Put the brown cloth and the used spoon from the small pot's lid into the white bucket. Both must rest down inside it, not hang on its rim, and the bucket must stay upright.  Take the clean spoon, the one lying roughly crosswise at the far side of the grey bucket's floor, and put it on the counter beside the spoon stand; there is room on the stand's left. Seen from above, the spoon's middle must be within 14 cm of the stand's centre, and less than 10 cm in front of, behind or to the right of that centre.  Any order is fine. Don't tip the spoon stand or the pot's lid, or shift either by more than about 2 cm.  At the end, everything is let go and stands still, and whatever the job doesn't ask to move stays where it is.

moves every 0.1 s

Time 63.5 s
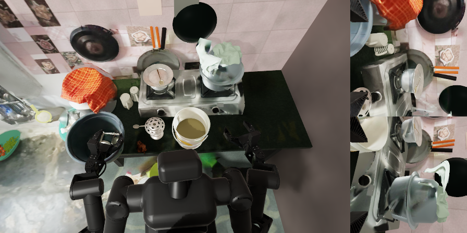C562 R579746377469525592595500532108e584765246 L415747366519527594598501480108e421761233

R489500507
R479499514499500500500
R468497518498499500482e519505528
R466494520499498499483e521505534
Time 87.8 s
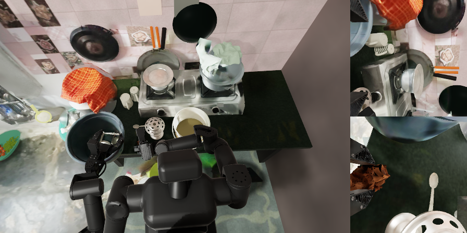C562 R443808362469586540593518532044e546739343 L415747366519527594598501480108e421761233

R507476492
R512462495500500500490
R516456497
R523451501500500499490
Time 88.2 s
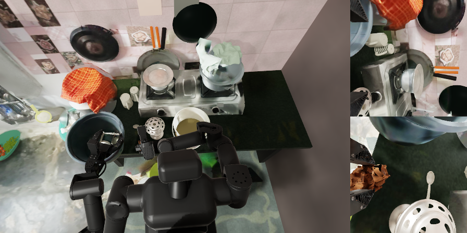C562 R449794359471587539593517532044e551735346 L415747366519527594598501480108e421761233

R527449503
R531447508501500499490
R534449509501500498490e528464514
R535449511501500498490e529458513
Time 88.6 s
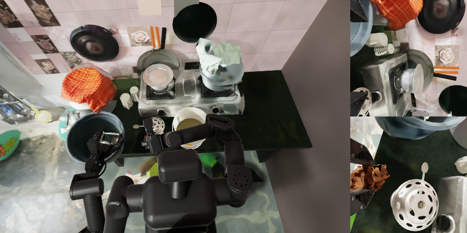C562 R461778360474589538594514532044e560726351 L415747366519527594598501480108e421761233

R536448513502501497490
R537449513502501497490
R536450513502500498490
R539456518502500498490
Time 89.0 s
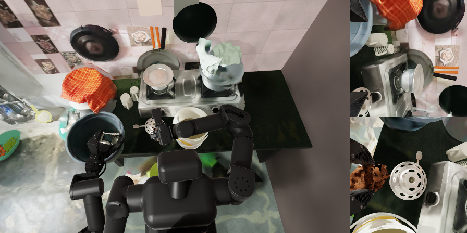C562 R476759363478590538594510532044e572709353 L415747366519527594598501480108e421761233

R540463521502500498490e539462493
R537475522501501498490e535467490
R534483523502501498490
R532490522501501498490
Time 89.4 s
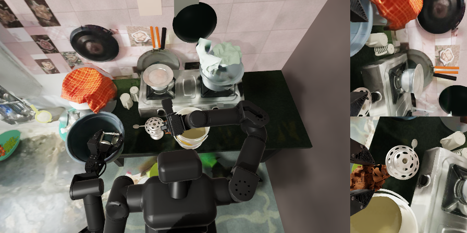C562 R492748371482591538594506532044e587697349 L415747366519527594598501480108e421761233

R531493523501501498490
R530495524501501498490e524480487
R531497524e523478486
R525496519
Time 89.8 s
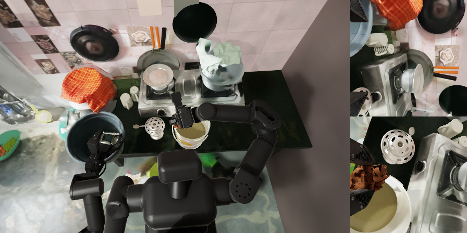C562 R502747379483591539594504533044e596692345 L415747366519527594598501480108e421761233

R523502518500501498490
R526507519
R528507521500501498490e514493490
R524515518e511495492
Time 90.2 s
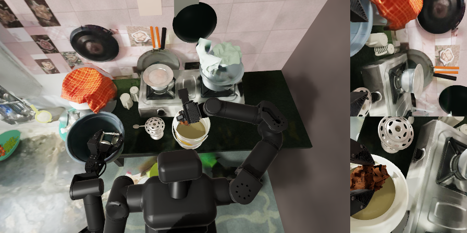C562 R513751386485591538595502533044e601691341 L415747366519527594598501480108e421761233

R521522517
R518522512500501498490
R512526507
R507532506
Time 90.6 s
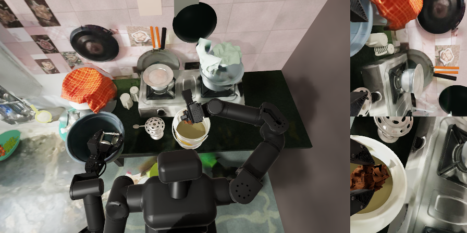C562 R518760391487591539595500532044e604694340 L415747366519527594598501480108e421761233

R507538505
R505524503
R505523502
R504529505
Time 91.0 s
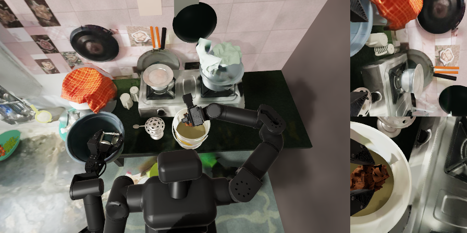C562 R519769393487591539595500532044e604698340 L415747366519527594598501480108e421761233

R506538503
R505527501
R504527501
R503531505
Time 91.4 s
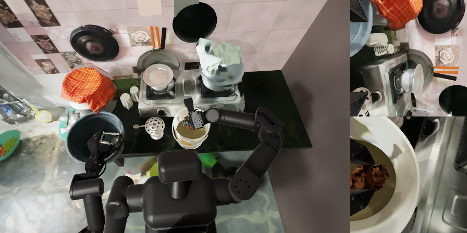C562 R521782394487591539595500532044e604703340 L415747366519527594598501480108e421761233

R504537503
R503525501e499518499
R503521500e499518498
R501520502
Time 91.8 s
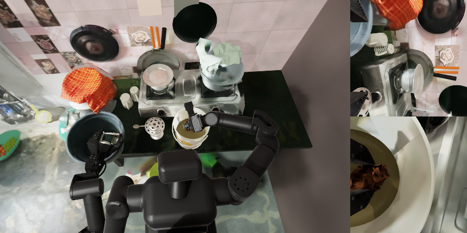C562 R522793395487591539595499532044e604710340 L415747366519527594598501480108e421761233

R502521502
R501517502
R501512501
R501509501
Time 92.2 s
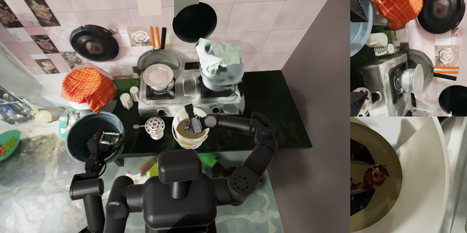C562 R523800395487591539595500532044e603713340 L415747366519527594598501480108e421761233

R501508501
R501508501
R500507501
R500507501
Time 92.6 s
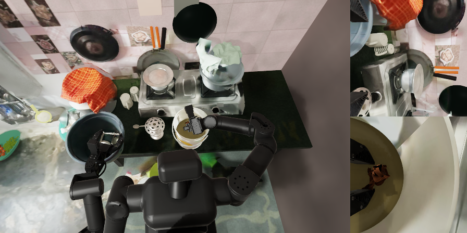C562 R523803395487591539595500532044e602714340 L415747366519527594598501480108e421761233

R500507501
R500505501
R500502501500500500528
R500500501500500500528
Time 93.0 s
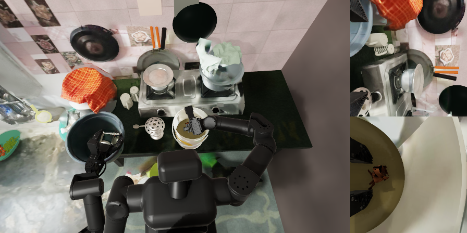C562 R523805395487591538595500532045e602715340 L415747366519527594598501480108e421761233

R500500501500500500525
R500500501500500500511
hold
hold
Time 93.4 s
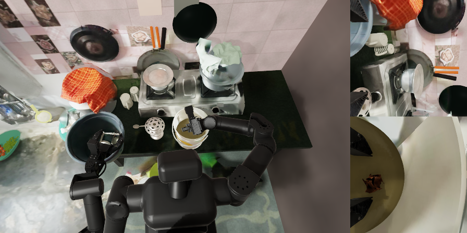C562 R523805396487591538595500532070e602715340 L415747366519527594598501480108e420760233

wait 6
R500488499 L497504503498503503500
R500477498 L493508506496506505500
R500466500 L490511509495508507486
R501463499 L489512510495510508486
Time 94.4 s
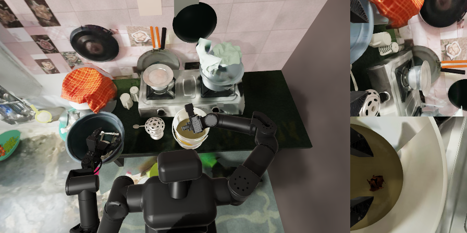C562 R523796394488592538595500532070e603712340 L412750368525534591595507471103e411757235

R500475500 L494509506496506504488
R500475500 L493510506496506504483
R501469497e505494497 L492512509495509507487e470479508
R500465500e505494497 L490513509494508507491e469477509
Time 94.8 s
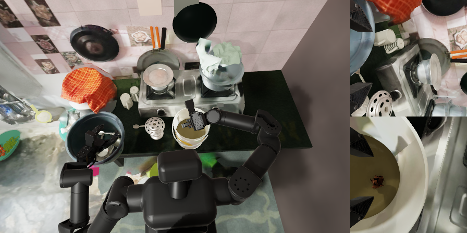C562 R523787394488592538595499532070e605708339 L409753371531540586592512462086e402751238

R500466499 L490514508494509507485
R501464497 L489514509494510508488
R501465500 L490514509494508507491
R500465500 L489515510493510508485
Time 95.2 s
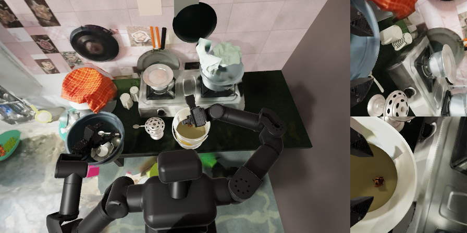C562 R523772392487592538595500532070e606703339 L405759375537552577583518447071e390741244

R501463498 L486518512492513510487
R500475500 L489512509495508507490
R501479501 L490513508495508507485
R502477498 L488517511493512510487
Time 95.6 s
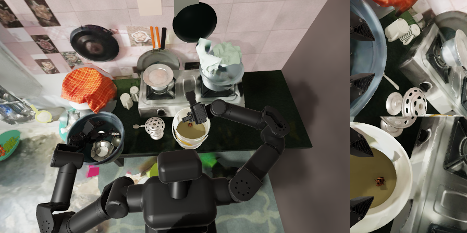C562 R523763391487592537595500532070e607699338 L401764378541561568573522435058e382733251

R501482500 L484519513492513511480
R501493501 L484520512491513511485
L483521510491513511483
Re500491499 L482521509492514512489
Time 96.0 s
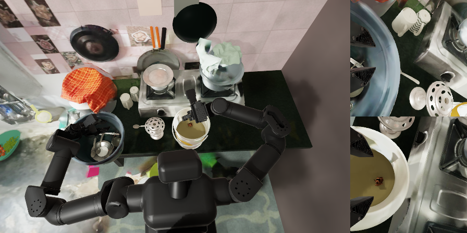C562 R523759391487591538595500532070e607697338 L395771383542575552555524420037e375718265

Re500490499 L482524506491514512494
R502499501 L483525503491513512500
L481526501491513512500
L482528499490513512500
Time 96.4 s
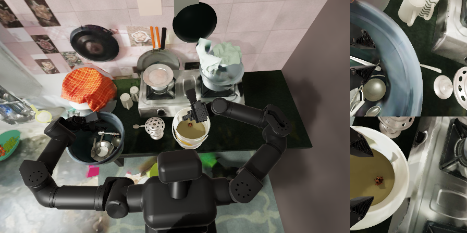C562 R523758391487591539595500532070e607695338 L388781386537587532530522407031e374697284

L482530499490513512500
L484531499491513511500
Re500492499 L487533501492511509500
Re499491499 L491534503493509508500
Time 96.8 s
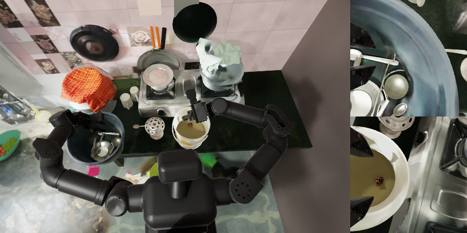C562 R523759391487592538595500532070e607694338 L383793387527595516511514402031e379692302

L495523501496505505500
L498519502498503503500
L498519504498503503500
L499519503498503502500
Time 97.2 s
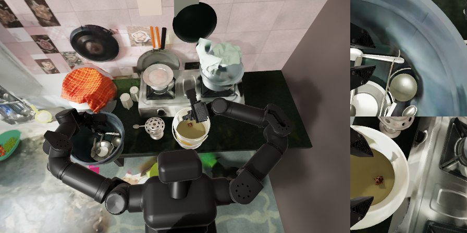C562 R523758392487591538595500532070e607693338 L381801388523597511505511401031e383695310

L500511502
L500509501
L502509503
L502509502
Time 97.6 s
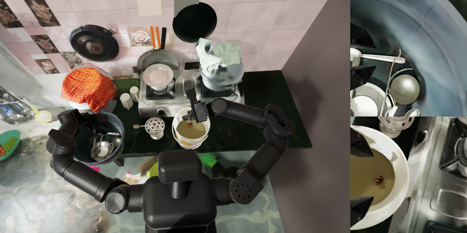C562 R523758391487591538595500532070e607693338 L381805388523597511504510401031e384698312

Re499493500 L501508502
Re499493500 L501506502500501501500
L502506502
L502506502
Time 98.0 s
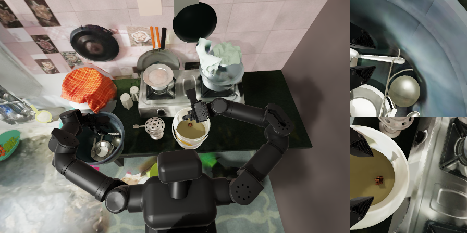C562 R524758392487591538595500532070e607691337 L382807389522597511503510401031e385699314

L501506502
L501503502
hold
hold
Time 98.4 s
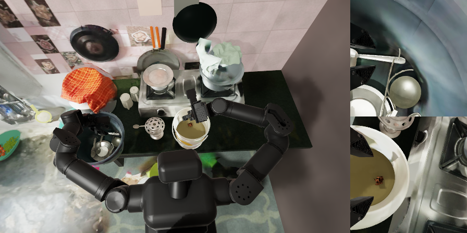C562 R523758391487591538595500532070e607691337 L382809389522597510503510401031e386700315

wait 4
L502508501
L505515503500501500500
L504512500
L503510500
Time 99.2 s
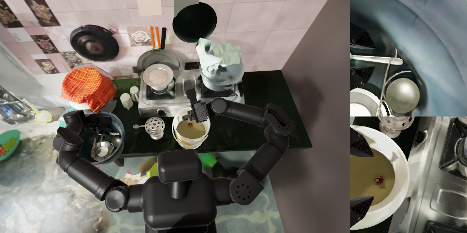C562 R523758391487591538595500532070e607691337 L383813390522597511503510401031e387703317

L502511501
L503512500499501500500
L501510500
L501508500
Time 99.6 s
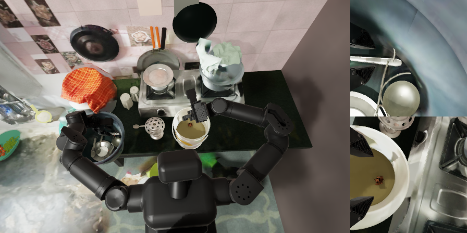C562 R523758391487591538595500532070e607691337 L384817391522597510502510400031e389706319

L501507499
L501507500
L500507500
L500506500
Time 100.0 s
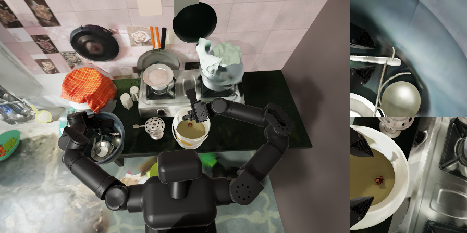C562 R523758391487591538595500532070e607691337 L384819391522597510502510400031e390708320

L500503500
hold
hold
hold
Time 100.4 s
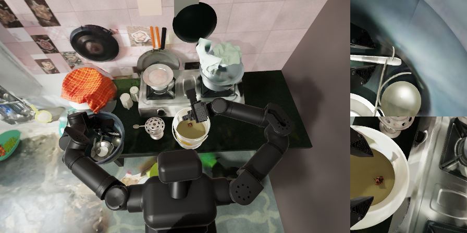C562 R523758391487591538595500532070e607691337 L384820391522597510502509400031e390708320

L500501500500501500469
L500501500500501500469
L499501499500500500479
L500501499500500500491
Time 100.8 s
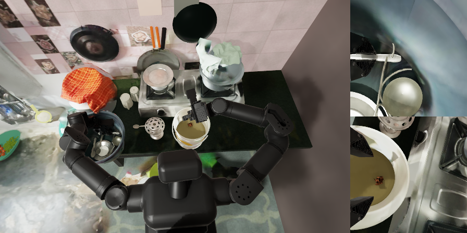C562 R523758391487591538595500532070e607691337 L385820391523597510501510400010e390709320

L500501499500500500491
L500501499500500500491
L494499499
L489497499
L484494499
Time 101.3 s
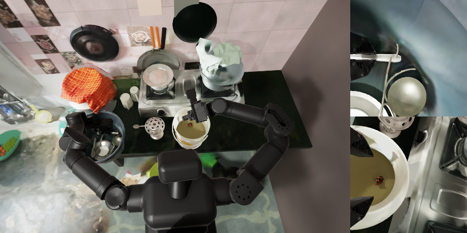C562 R523758391487591538595500532070e607691337 L382819391523597510501510400010e390709320

L483491499
L491482496
L500474494
L508461493
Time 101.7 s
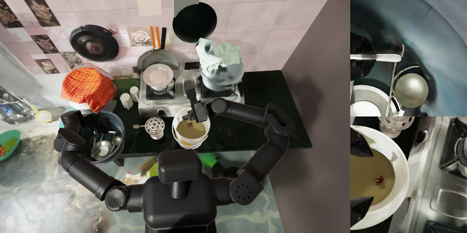C562 R523758391487591538595500532070e607691337 L380811389522597510501509400010e387704316

L510454491500499500491
L512447490
L513444489
L515444490502499499491
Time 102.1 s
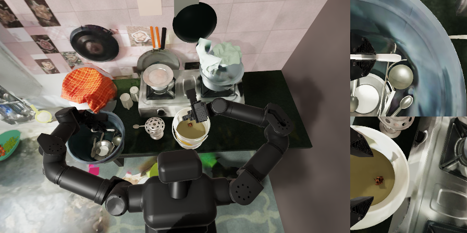C562 R523758391487591538595500532070e607691337 L385791385522597509503509400010e380691303

L516447490
L524456489
L531464488
L535478488500500500491
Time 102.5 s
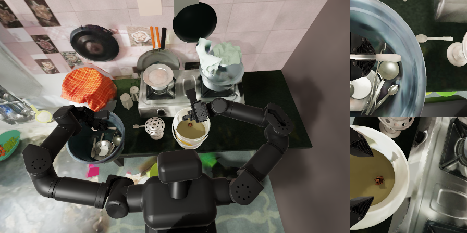C562 R523758391487591538595500532070e607691337 L395775380522597510504510401010e377687291

L535488490
L533494489
L533497489500499499491
L534499489
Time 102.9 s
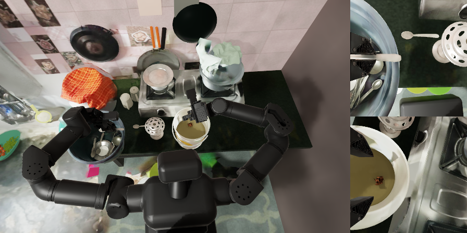C562 R523758391487591538595500532070e607691337 L408772376522597511505510401010e376686288

L536500489
L524499493
L523499493
L529499492
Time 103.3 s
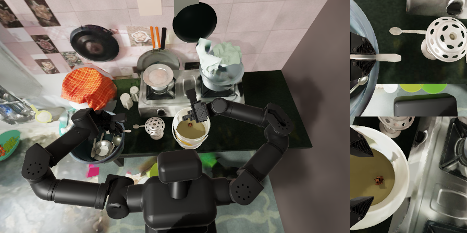C562 R523758391487591538595500532070e607691337 L419772373523597511506510401010e377684289

L536499489500500501491
L523500492
L524500492
L530500491
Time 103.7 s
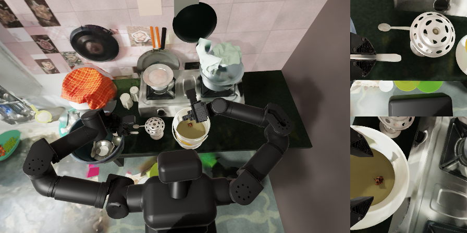C562 R523758391487591538595500532070e607691337 L431772370522597512507510401010e379681293

L536500489
L522500492
L522503492500500500491
L528507490
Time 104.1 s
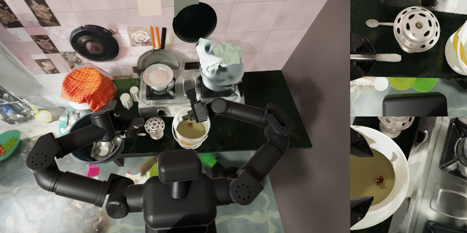C562 R523758391487591538595500532070e607691337 L442772367523597512508511401010e382678298

L528507489
L522516489
L519525488499500501491
L512521488
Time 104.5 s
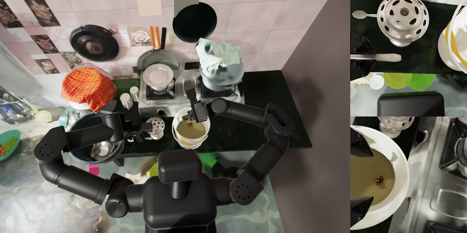C562 R523758391487591538595500532070e607691337 L451779363522597512508510401010e385677305

L504523492
L499531496500499500491
L497535494
L495536498
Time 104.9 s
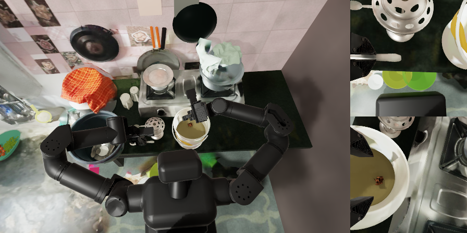C562 R523758391487591538595500532070e607691337 L452788362522597512508511401010e385681309

L494537503
L493537504
L492536507
L492535511
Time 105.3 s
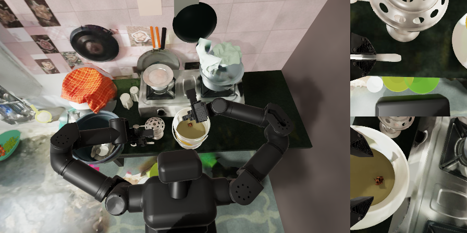C562 R523758391487591538595500532070e607691337 L450802365522597512508511401010e387687314

L492532511
L495520506
L496516505
L497516507
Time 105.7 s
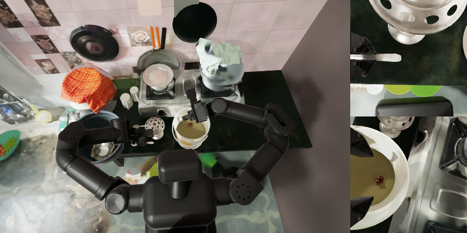C562 R523758391487591538595500532070e607691337 L448812369522597512508510401010e390692319

L497516506
L498513505
L498510504
L499506502
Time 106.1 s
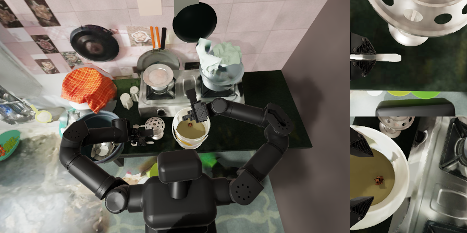C562 R523758391487591538595500532070e607691337 L447817371522597511508510401010e391695321

L499505502
L500506502
L500507502
L500507502
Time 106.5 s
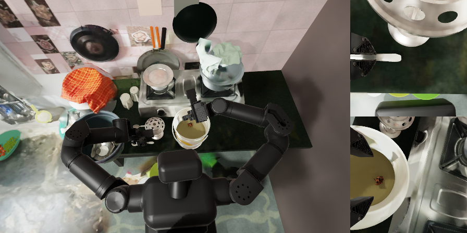C562 R523758391487591538595500532070e607691337 L447819372522597511508510401009e392696322

L500506502
L499504501
L500502501500500500517
L500501501500500500517
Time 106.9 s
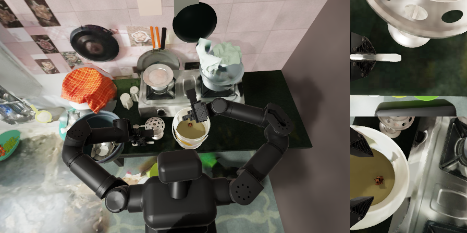C562 R523758391487591538595500532070e607691337 L447821373522597511509510401011e392697323

L500500500500500500514
L499500499500500500506
hold
hold
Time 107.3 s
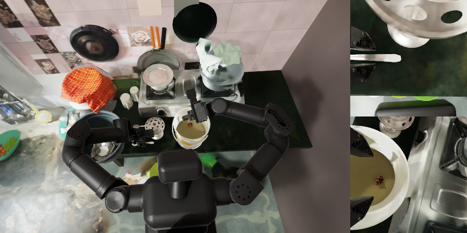C562 R523758391487591538595500532070e607691337 L447821373522597512509510401025e392697322

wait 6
L499490495
L499479491
L498468487
L498462484
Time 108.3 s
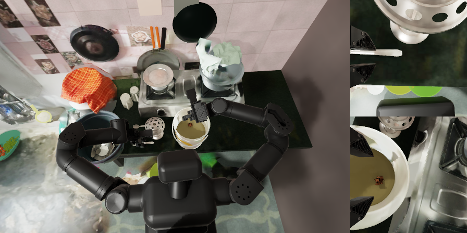C562 R523758391487591538595500532070e607691337 L446813369522597511508510401025e389693318

L498460484
L498460485
L498465487
L499470489
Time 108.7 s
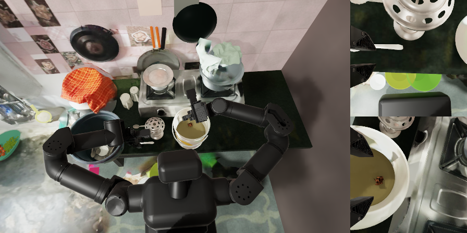C562 R523758391487591538595500532070e607691337 L445797362522597511508510401025e383687308

L499484494
L500495499
hold
hold
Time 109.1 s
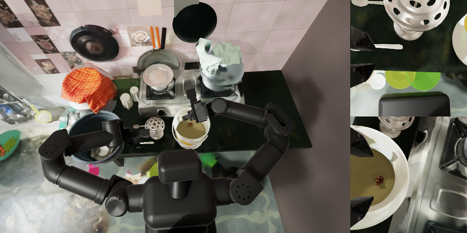C562 R523758391487591538595500532070e607691337 L445794361522597512508510401025e382686305

hold
hold
hold
hold
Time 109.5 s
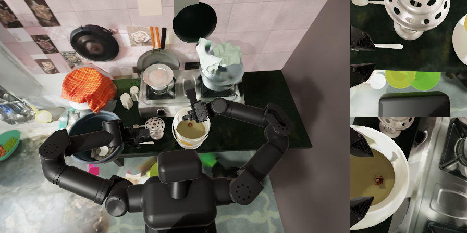C562 R523758391487591538595500532070e607691337 L445794361522597512508510401025e382686305

hold
hold
hold
hold
